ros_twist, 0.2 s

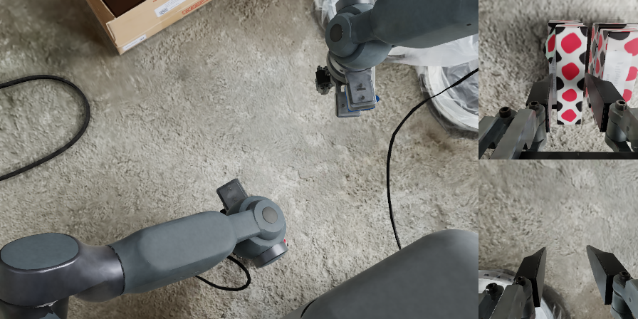R 374 -251 122, 0 1 -100, 37 93 1, 39. L 207 17 39, -1 -1 -100, 2 -100 0, 30. Camera 140 84 1476, 15 -8 -99, -48 -88 0

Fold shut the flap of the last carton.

right_twist: {linear: {x: 0.000, y: 0.000, z: 0.000}, angular: {x: 0.00, y: 0.00, z: 0.00}}
right_gripper: {position: 0.040}
left_twist: {linear: {x: -0.002, y: 0.002, z: 0.035}, angular: {x: 0.00, y: 0.00, z: 0.01}}
left_gripper: {position: 0.029}
